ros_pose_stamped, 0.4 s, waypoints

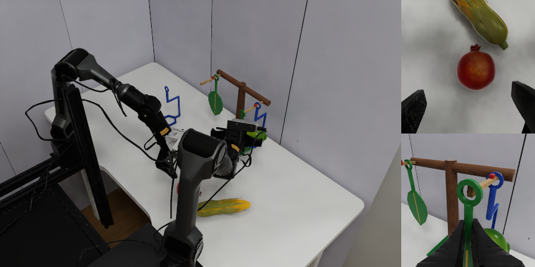R 416 -122 226, 87 49 -6, 49 -87 1, 8. L 206 -56 136, 18 -39 -90, -92 -40 -1, 99. Camera -341 -748 1080, 50 54 -68, 74 -68 0
right_pose: {position: {x: 0.4158, y: -0.1222, z: 0.2255}, orientation: {x: -0.704, y: -0.187, z: -0.663, w: 0.171}}
right_gripper: {position: 0.0084}
left_pose: {position: {x: 0.2060, y: -0.0556, z: 0.1360}, orientation: {x: 0.815, y: -0.537, z: 0.185, w: 0.115}}
left_gripper: {position: 0.0992}

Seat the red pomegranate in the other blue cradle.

right_pose: {position: {x: 0.4154, y: -0.1228, z: 0.2251}, orientation: {x: -0.704, y: -0.184, z: -0.664, w: 0.170}}
right_gripper: {position: 0.0000}
left_pose: {position: {x: 0.1946, y: -0.0532, z: 0.1360}, orientation: {x: 0.810, y: -0.560, z: 0.144, w: 0.096}}
left_gripper: {position: 0.0998}
